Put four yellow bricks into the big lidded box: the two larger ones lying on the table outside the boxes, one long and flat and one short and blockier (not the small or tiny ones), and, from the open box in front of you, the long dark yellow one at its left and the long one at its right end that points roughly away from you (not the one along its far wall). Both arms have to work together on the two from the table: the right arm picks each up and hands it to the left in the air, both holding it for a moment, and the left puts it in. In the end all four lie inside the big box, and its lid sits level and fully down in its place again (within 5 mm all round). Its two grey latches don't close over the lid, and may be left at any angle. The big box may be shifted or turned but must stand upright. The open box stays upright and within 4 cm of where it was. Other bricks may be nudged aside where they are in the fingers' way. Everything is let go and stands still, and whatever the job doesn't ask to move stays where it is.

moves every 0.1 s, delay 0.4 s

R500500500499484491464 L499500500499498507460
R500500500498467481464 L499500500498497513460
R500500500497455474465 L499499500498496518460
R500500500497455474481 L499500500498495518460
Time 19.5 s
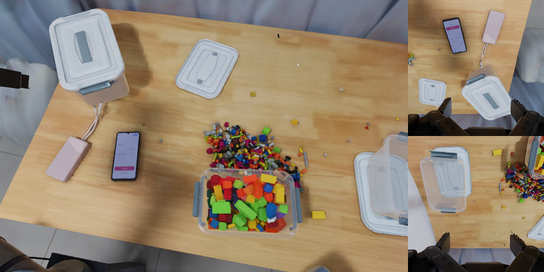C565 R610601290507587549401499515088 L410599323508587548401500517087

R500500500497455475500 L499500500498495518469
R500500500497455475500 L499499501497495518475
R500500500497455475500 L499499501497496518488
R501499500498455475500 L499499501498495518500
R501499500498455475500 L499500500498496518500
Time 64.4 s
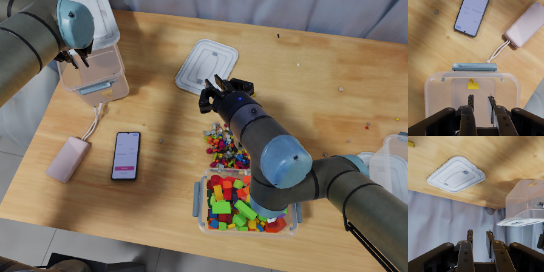C565 R504634348463543582409500459022 L412651374499600503407500463023

R507502503
R524505510498503498500
R552510520496506496500
R579514527494509494500
R603517529493511494500
R620520525491513494500
R632521517490514495500
R638521506489514497500
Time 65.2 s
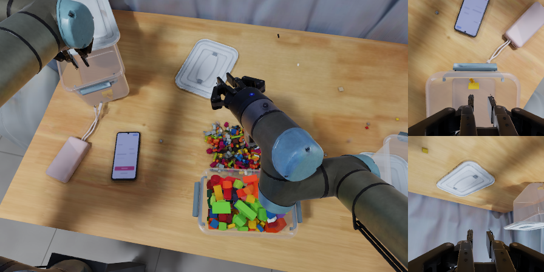C565 R519637354469548582407502464022 L412650374499600503407500463023

R638521494489514498500
R631519483490514500500
R620517475491513501500
R603514470493511502500
R585511470494509502500
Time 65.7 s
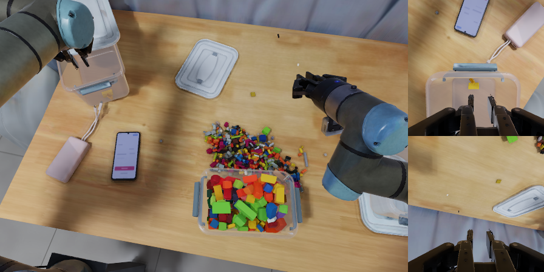C565 R578647359490562578401504484022 L412650374499600503407500463023

R562507474496507502500
R539504483498505501500
R517501492
R504500497
hold
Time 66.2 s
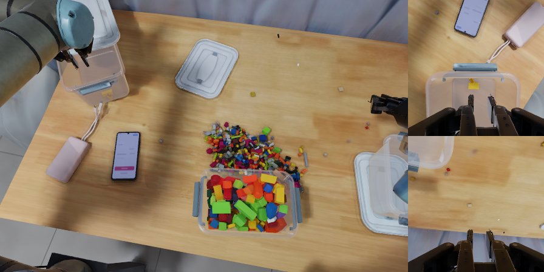C565 R622653345501571571400500501022 L412650374499600503407500463023

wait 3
L506501500
L524503501501502500500
L550505500501504499500
L577507498501507498500
L599509491501508498500
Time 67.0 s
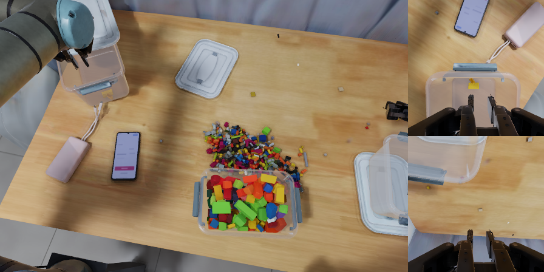C565 R627654343502571571400500503022 L412650374499600503407500463023

L617512482501510498500
L631514468501511498500
L638515454500513497500
L641515438500513496500
L637515424499513496500
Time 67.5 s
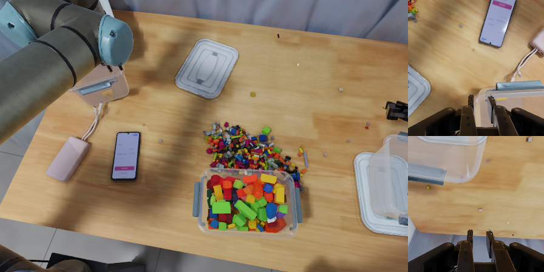C565 R627654343502571571400500503022 L447653371501600505404503473023

L586510447499508498500
L579511439499508498500
L581511427499509498500
L604514396499513497500
L586513398498511498500
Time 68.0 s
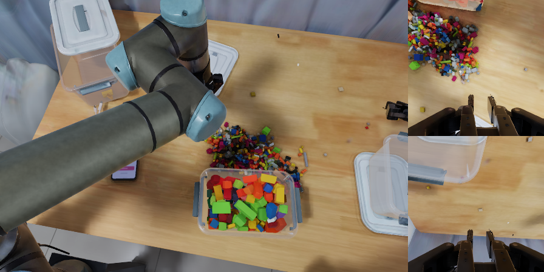C565 R627654343502571571400500503022 L501658346507600504401507490023

L569512404498510498500
L552509417498508498500
L536507436499506499500
L521505460499504499500
L509504482
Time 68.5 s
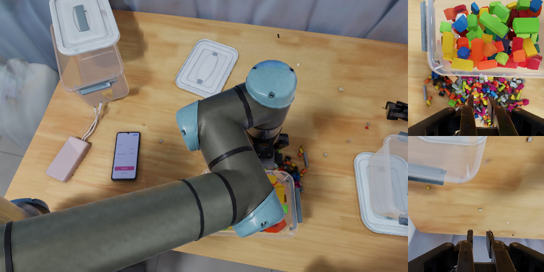C565 R627654343502571571400500503022 L540664303511599501401511507023

L502502496
hold
hold
hold
L501505502
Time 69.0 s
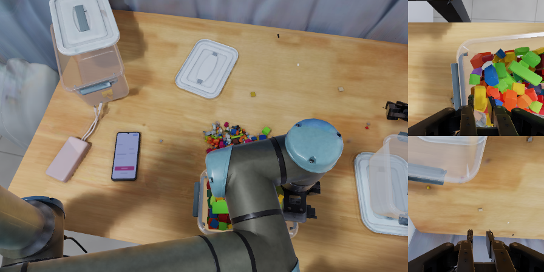C565 R627654343502571571400500503022 L549665285512599499402513513023

L502510503
L503513504
L502514504
L501513503
L500513502
L500512500
L500511500
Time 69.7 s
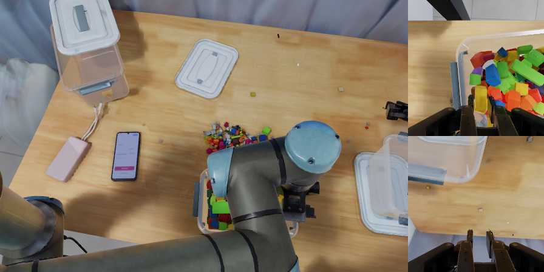C565 R627654343502571571400500503022 L550669286512599499402512513023

L500507500
L500503501
L500501501500501500476
L500501501500501500476
L500500500500501500478
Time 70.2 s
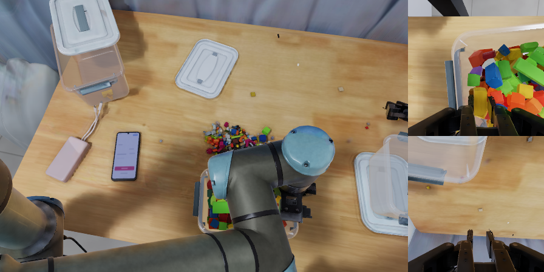C565 R627654343502571571400500503022 L550674286512599499402512513023

L500500500500500500484
L500493500500500500484
L500486500500500500484
L501473501
L501466501
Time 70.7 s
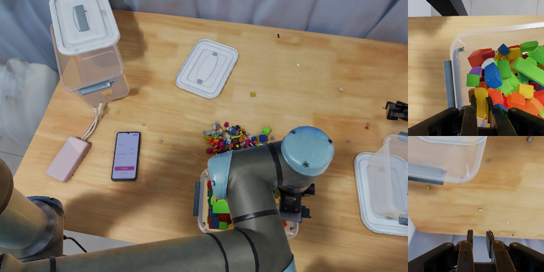C565 R627654343502571571400500503022 L550674286512599498402512514016

L501468500
L500475500
L500487500
L501493501
hold
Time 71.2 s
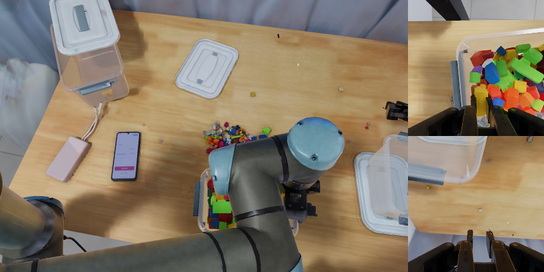C565 R627654343502571571400500503022 L550665286512599498402512514016

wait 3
L496499507500499501490
L485499527501497502490
L468498556503494504490
L447497585504491506490
L425495603504488508490
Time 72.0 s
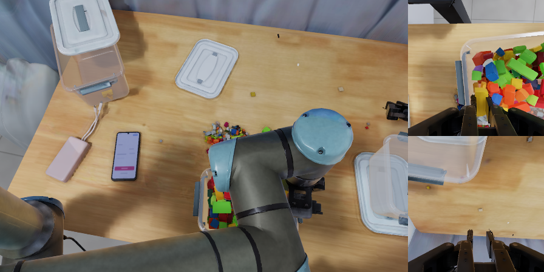C565 R627654343502571571400500503022 L550660286512599498402512514016

L402494613504486510490
L430496574502491507490
L417495572502491508490
L394493575500489509490
L404493567501489508490
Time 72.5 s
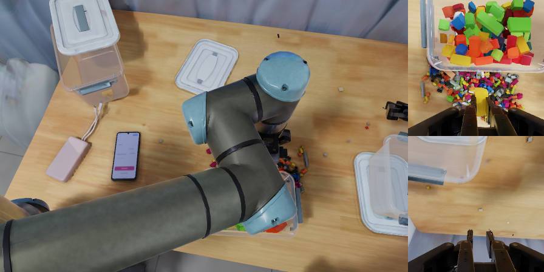C565 R627654343502571571400500503022 L530659318504600504400504502016

L398492556499490508490
L382491550498489509490
L394492544498490508490
L397492529498491507490
L391491521496491508490
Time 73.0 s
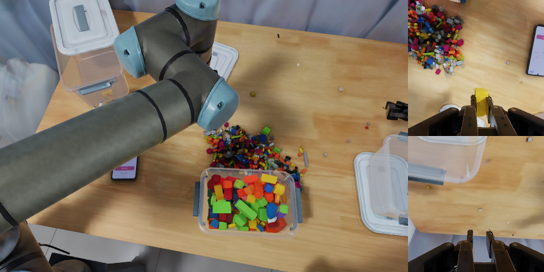C565 R627654343502571571400500503022 L490656353490599506401491486016

L357487521495488509490
L381488509495490507490
L410492500496492505490
L445493498497495503490
L476497499499498502490
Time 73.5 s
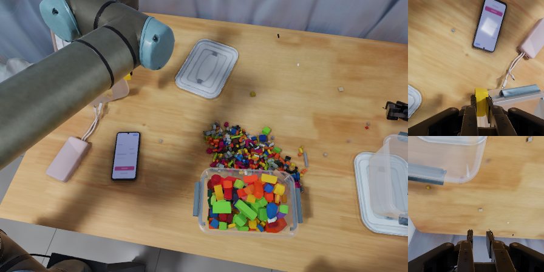C565 R627654343502571571400500503022 L438652371477597499407477471016

L494499500
hold
hold
hold
hold
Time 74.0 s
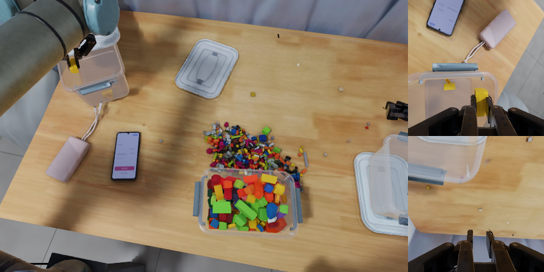C565 R627654343502571571400500503022 L407648372471595492412470464016

L501512504
L500542514
L499580522
L496603522
L494600515
L494573507
L496536502
